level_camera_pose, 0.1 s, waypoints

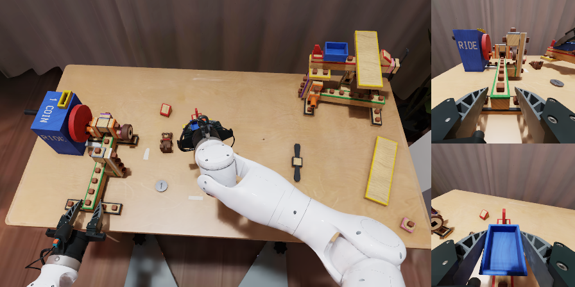R -47 717 445, -21 54 81, 97 0 25, 52. L -350 788 226, 7 26 96, 100 0 -7, 49. Camera 829, 0 88 47, 100 0 0
R488679361479554581597500525052 L413697307507526596600500493049

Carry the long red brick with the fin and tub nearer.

R488681359479553582597499525010 L412697306508526596600500492050
